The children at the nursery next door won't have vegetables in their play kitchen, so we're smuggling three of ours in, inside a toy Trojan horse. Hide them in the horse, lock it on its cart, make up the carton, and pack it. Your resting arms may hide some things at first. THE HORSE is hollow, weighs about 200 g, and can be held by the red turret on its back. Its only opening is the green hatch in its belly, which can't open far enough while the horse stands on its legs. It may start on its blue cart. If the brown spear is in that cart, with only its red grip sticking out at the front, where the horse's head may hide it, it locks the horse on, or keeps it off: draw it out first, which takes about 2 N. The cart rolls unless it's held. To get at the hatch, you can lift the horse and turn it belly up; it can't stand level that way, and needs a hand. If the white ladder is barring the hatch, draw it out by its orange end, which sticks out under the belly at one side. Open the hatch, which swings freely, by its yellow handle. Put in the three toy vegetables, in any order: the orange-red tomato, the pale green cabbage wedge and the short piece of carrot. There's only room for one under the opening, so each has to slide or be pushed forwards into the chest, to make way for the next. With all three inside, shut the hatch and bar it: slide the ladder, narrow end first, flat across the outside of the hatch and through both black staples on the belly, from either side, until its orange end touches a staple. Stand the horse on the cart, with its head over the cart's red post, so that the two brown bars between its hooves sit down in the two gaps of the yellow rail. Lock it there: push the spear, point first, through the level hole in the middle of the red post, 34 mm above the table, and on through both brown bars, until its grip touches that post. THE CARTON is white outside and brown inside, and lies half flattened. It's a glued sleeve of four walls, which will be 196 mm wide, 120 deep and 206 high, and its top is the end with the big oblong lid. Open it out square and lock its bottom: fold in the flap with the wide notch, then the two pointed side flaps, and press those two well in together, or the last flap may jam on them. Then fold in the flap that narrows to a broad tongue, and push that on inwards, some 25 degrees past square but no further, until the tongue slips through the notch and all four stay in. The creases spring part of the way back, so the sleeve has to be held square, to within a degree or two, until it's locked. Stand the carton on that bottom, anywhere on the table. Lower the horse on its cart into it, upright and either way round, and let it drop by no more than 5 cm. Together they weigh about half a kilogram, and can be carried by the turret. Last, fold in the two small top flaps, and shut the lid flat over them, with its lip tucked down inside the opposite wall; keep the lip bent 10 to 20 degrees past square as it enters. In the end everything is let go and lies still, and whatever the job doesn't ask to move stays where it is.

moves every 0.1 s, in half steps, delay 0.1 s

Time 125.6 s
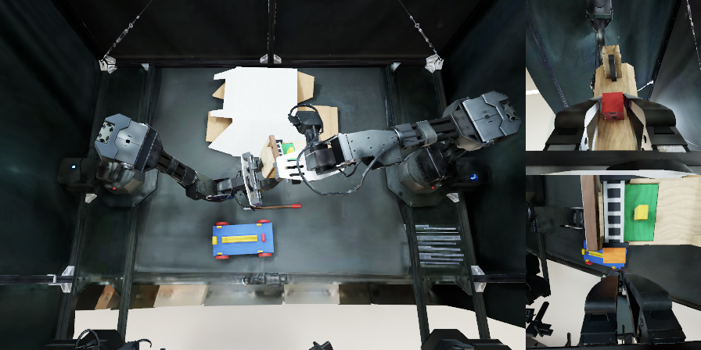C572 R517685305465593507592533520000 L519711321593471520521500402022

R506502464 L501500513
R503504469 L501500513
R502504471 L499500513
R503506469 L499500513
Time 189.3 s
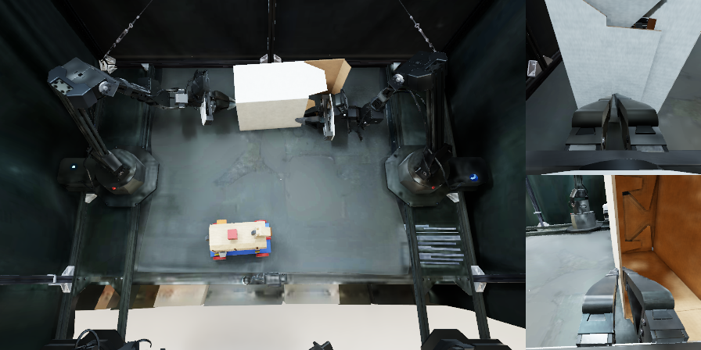C572 R528739373400497498498504600003 L481739387594532514486500599000

R504520494495500493498 L507500478503508501500
R504520494495500493498 L507498478500508500500
R504520494495500493498 L507500478500506500500
R504520494493500494498 L506498481
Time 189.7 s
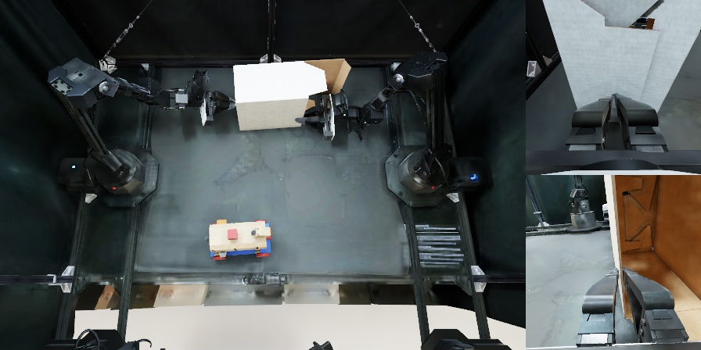C572 R528739373400497498498504600003 L481739387594533513486500599000

R504520494493500494498 L506498481
R504520494495500493498 L506500481501506502500
R504520494493500494498 L506498481500506500500
R504520494495500493498 L505500479502506499500
R505522492495500493498 L506498481503506501500
R504520494495500493498 L506500481
R504520494493500494498 L507498480500506500500
R504520494495500493498 L506498483500506500500
R504520494495500493498 L506500481501506502500
R504520494495500493498 L506500481501506502500
R504520494495500493498 L506498481500506500500
R504520494495500493498 L507498480502506499500
R504520494495500493498 L508496482502506499500
R505520496489500493498 L515498484502506499500
R504520499485500493498 L520498486502506499500
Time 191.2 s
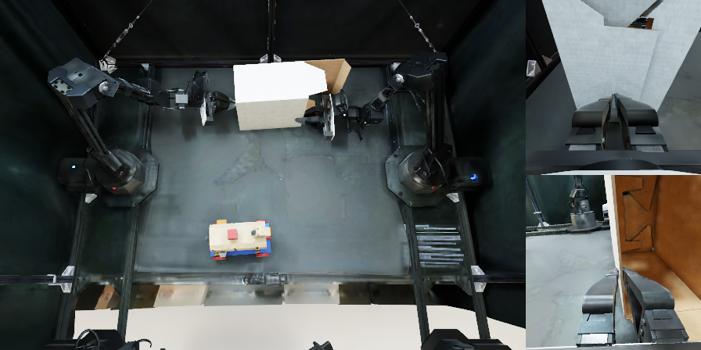C572 R528739373400497498498505600003 L481739387594533513486500599000

R506522498486500492498 L528498483502506499500
R504520499491500493498 L531500486501506502500
R503520497495500493498 L534500483501508502500
R502520495495500493498 L537500480503510501500
